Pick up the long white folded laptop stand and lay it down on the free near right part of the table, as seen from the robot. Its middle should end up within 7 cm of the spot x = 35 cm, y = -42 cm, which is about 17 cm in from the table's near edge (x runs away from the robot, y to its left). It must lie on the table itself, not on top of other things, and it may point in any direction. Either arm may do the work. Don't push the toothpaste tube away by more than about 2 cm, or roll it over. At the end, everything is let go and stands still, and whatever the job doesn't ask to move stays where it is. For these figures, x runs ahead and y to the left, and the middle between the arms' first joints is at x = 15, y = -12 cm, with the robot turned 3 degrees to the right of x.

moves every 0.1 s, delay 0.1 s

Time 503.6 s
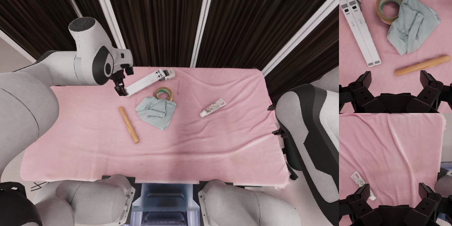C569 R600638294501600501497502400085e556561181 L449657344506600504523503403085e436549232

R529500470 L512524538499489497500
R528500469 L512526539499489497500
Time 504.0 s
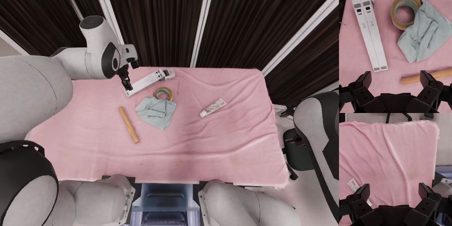C569 R609638287501600502497502400085e555562179 L452663354507600505533502406085e437550244

R526498469 L512526537499490497500
R524497471 L512530537499491497500
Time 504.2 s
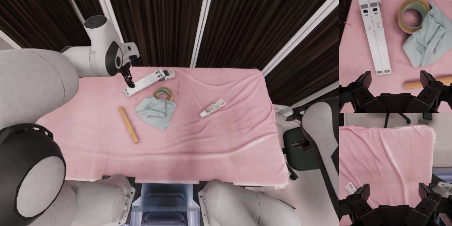C569 R614638283501600502497502400085e554563178 L453666359508600505538502407085e438551250

R522496472 L513532538499491497500
R522497472 L514534539500491497500
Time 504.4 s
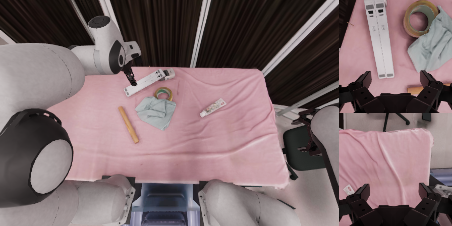C569 R618637279501600502497502400085e553564177 L454670364508600506541502409085e438553256

R518497475 L513531534500492497500
R515497478 L513530529499494497500
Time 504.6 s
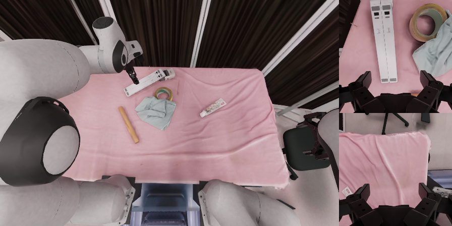C569 R621637276501600502497502400085e552564176 L455674368509599506544502410085e438555261

R512498481 L512528524499495498500
R510498483 L511525521500496498500
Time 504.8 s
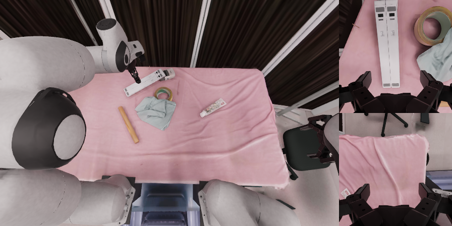C569 R624637274501600502497502400085e552564176 L456678372509599506547501412085e439557266

R509498484 L511522518500497498500
R508499485 L510520515
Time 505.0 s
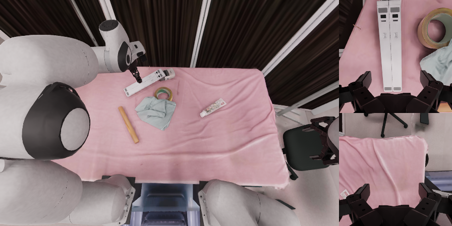C569 R625637273501600502497502400085e552564176 L457681374509599506548501412085e439559269

R506499486 L510517513
R504499487 L509513511
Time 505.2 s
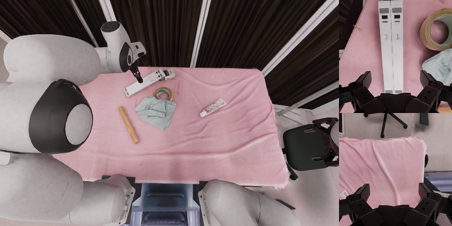C569 R626637272501600502497502400085e552564176 L457683376510599506548501412085e439560271

R504499488 L508512510
R504499488 L508512509
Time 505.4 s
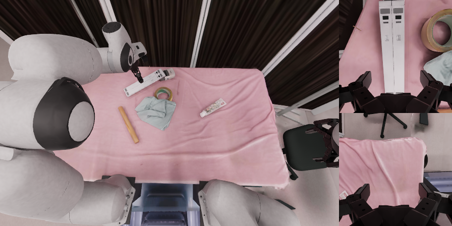C569 R627636271501600502497502400085e552564176 L458684376510599506548501412085e439561273

R504499488 L508513509
R505499487 L508514509
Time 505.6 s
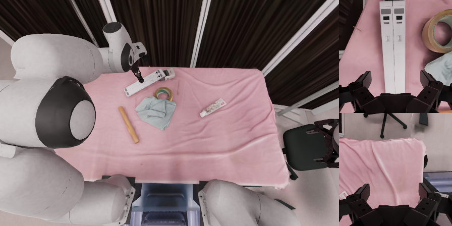C569 R627636271501600502497502400085e552564176 L458685377510599506548501412085e439562274

R504499488 L508512507
R502499489 L508509506
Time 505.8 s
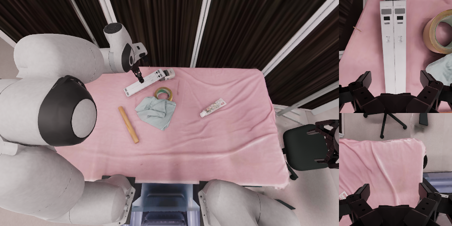C569 R628636270501600502497502400085e552565176 L458686378510599506548501412085e440562274

R501499491 L507507505
R500499491 L507505505
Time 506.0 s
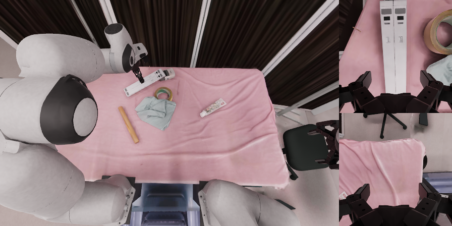C569 R628636270501600502497502400085e552565176 L458687378510599506548501412085e440563275

R500499491 L506505505
R500499491 L506505504
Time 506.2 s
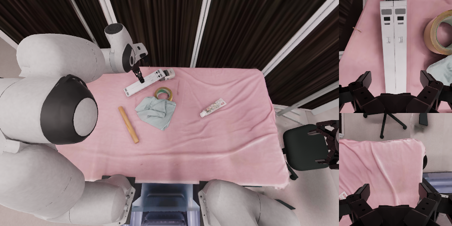C569 R628636270501600502497502400085e551565176 L458687378510599506548501412085e440563275

R501499493 L505506504
R501500495 L504505503
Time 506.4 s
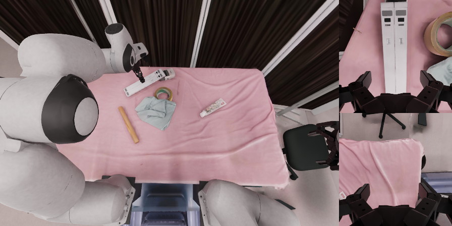C569 R628636269501600501498501400085e551565175 L459688379510599506549500413085e440563276

R500500497 L502503502
hold
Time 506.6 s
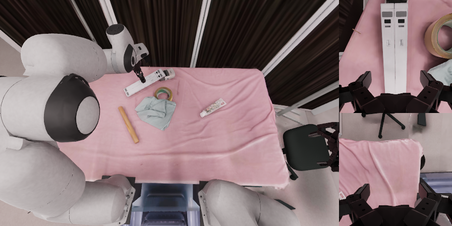C569 R628636268501600501498501400085e551565175 L460689379511599506549500413085e440564277

hold
L499498499
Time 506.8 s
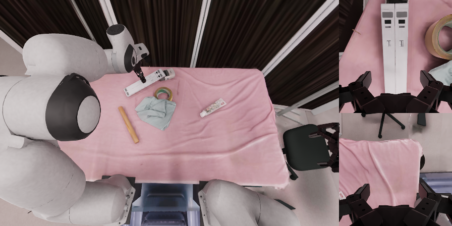C569 R628636268501600501498501400085e551565175 L460689379511599506549500413085e440564277

L499498499
L499498499
L499499498
L499499498
L499499498
L499499498
L499499498
L499499498
L499499498
L499499498
L499499498
L499499498
L499499498
L499499498
L499500498
L499500498
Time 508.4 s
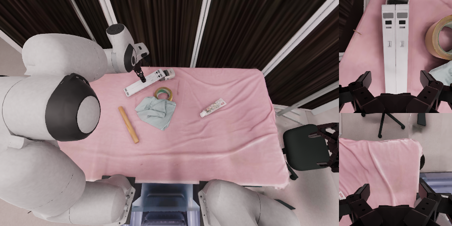C569 R628636268500600500498500400085e551565175 L460689380511599507549500413085e440564277

hold
hold
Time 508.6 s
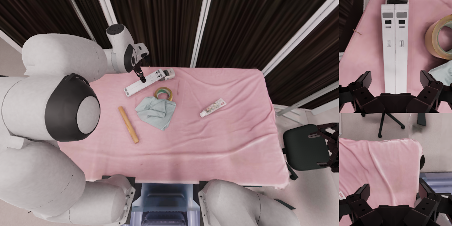C569 R628636268500600500498500400085e551565175 L460689379511599506549500413085e440564277

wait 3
L500506500
L500512500
L502527502
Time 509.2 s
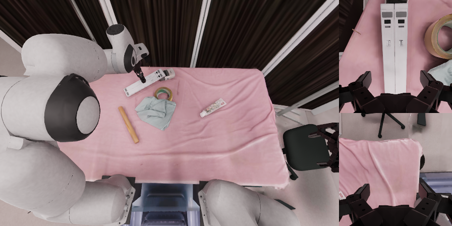C569 R628636268500600500498500400085e551565175 L460689379511599506549500413085e440564277

L504540505501500499500
L504537506
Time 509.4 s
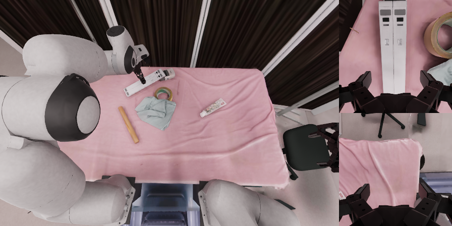C569 R628636268500600500498500400085e551565175 L460691378511599506549500413085e440564277

L506538507
L508536509
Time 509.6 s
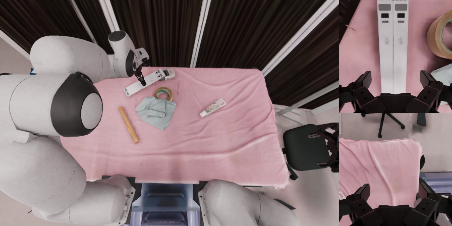C569 R628636268500600500498500400085e551565175 L460696378511599506550500414085e440566280

L509531510
L509528510
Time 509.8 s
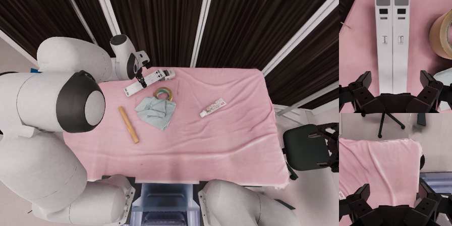C569 R628636268500600500498500400085e551565175 L460701378511599506551500414085e441568282

L509523511
L508519512502502499500
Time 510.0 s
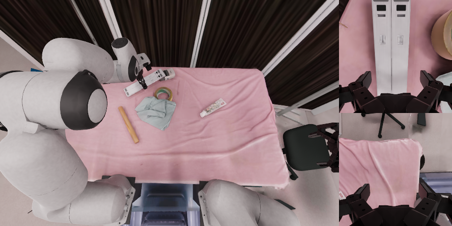C569 R628636268501600500498500400085e551565175 L460704377511599506551499414085e441570284

L508513512502502499500
L508510512
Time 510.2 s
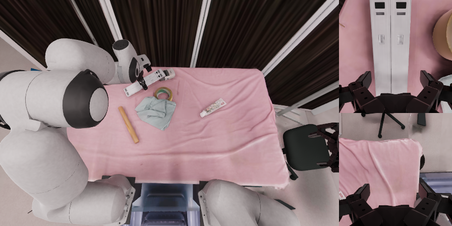C569 R628636268501600500498500400085e551565175 L460706377511599506551500414085e441570285

L507507512
L507507511
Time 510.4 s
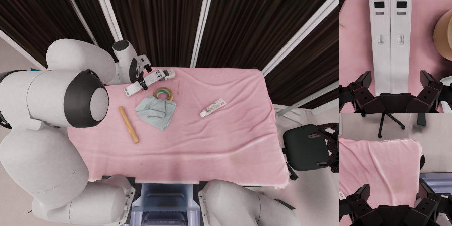C569 R628636268501600500498500400085e551565175 L460706377511599506550500414085e441571285

L507507511
L507507511
L506507510501502499460
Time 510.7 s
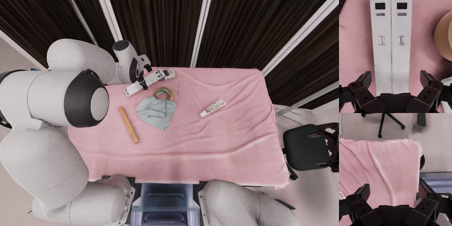C569 R628636268501600500498500400085e551565175 L461707378511599507550500413085e441571285

L505505507500501499460
L503503504500501499460
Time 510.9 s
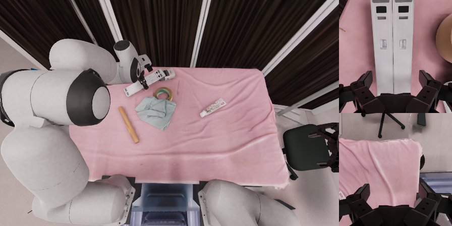C569 R628636268501600500498500400085e551565175 L462708380512599507549500413077e441572286

L501501502500500500460
L499499500500500500460
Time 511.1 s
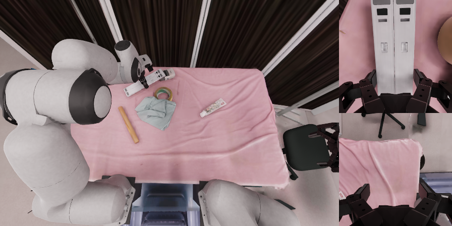C569 R628636268501600500498500400085e551565175 L462708380512599507549500413060e441573287

L499499498500500500460
L499498498500500500460
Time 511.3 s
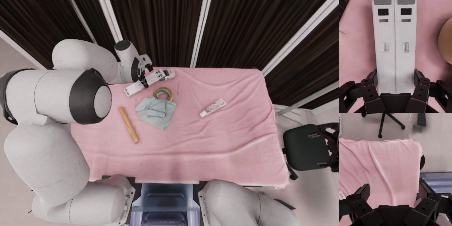C569 R628636268501600501498501400085e551565175 L462708381512599507549500413058e441573287

L499498498500500500460
L499498498
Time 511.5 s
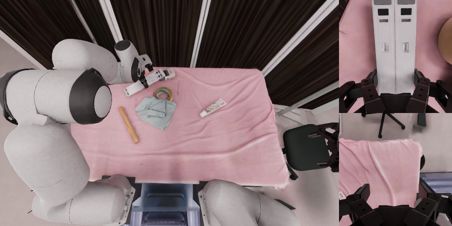C569 R628636268501600501498501400085e551565175 L462708381512599507549500413058e441573287

L499498498
L499498498
L499498498
L498493498
L498487497
L495470496
L493454494
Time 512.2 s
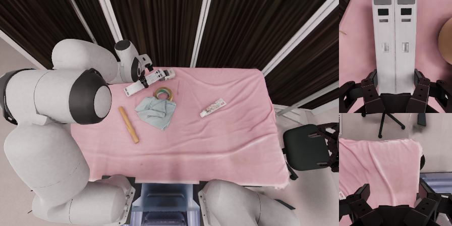C569 R628636268501600501498501400085e551565175 L462708381512599508549501413058e441573287

L491441491
L489434487
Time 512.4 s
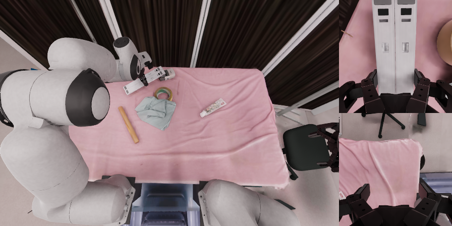C569 R628636268501600501498501400085e551565175 L462702382512599509549501413058e441571285

L490450486
L491469486
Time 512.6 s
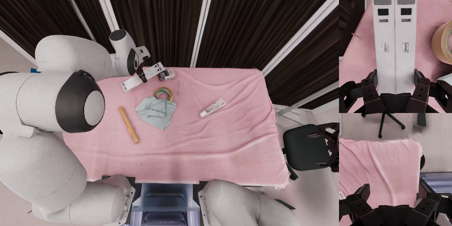C569 R628636268501600501498501400085e551565175 L461693382513599509549502413058e440567280

L493487486497500501490
L494498487497500501490
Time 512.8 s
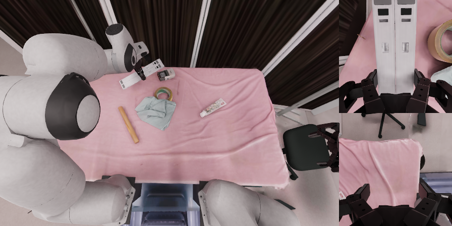C569 R628636268501600501498501400085e551565175 L461688382513599510549502413058e440564277

L495501489497500501490
L495500491
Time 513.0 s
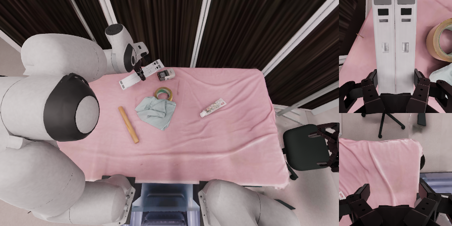C569 R628636268501600501498501400085e551565175 L461688381513599509549501413058e440564277

L495498494
L496496496
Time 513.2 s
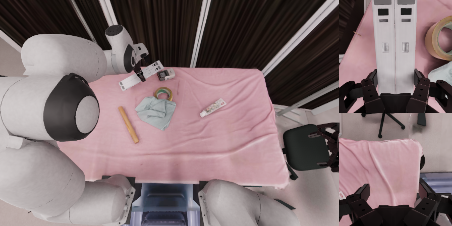C569 R628636268501600501498501400085e551565175 L460689380513599507549500413058e440564277

L498496498
L499497499
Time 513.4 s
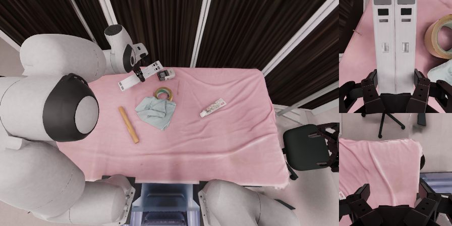C569 R628636268501600501498501400085e551565175 L460688379512599507549500413058e440564276

hold
hold
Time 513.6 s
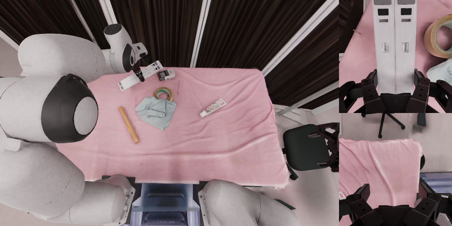C569 R628636268501600501498501400085e551565175 L459688379512599507549500413058e440563276

hold
hold
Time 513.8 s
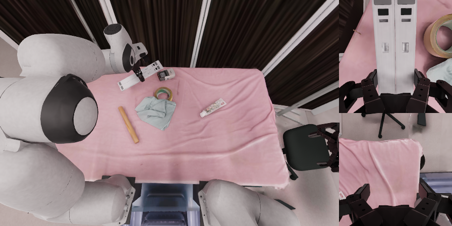C569 R628636268501600501498501400085e551565175 L459687379512599507549500413058e440563276

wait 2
L505500497
L509499492
L520498482500501501490
L530495474500502501490
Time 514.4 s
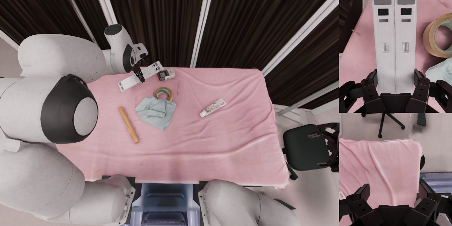C569 R628636268501600501498501400085e551565175 L460688378512599506548500412058e440563275

L532494472
L535492469501502501490
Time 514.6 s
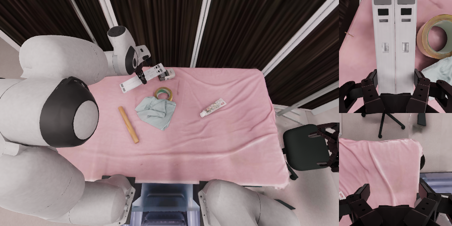C569 R628636268501600501498501400085e551565175 L464688374512599505546499411058e441562274

L535492468502502502490
L535492467502502502490
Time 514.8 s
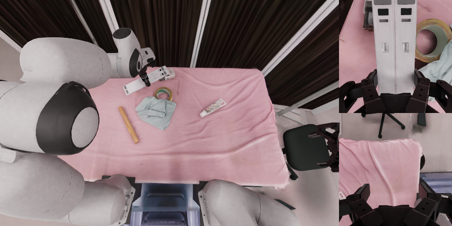C569 R628636268501600501498501400085e551565175 L470687369512599504544498410058e442560271

L527494475
L527494476503501501490
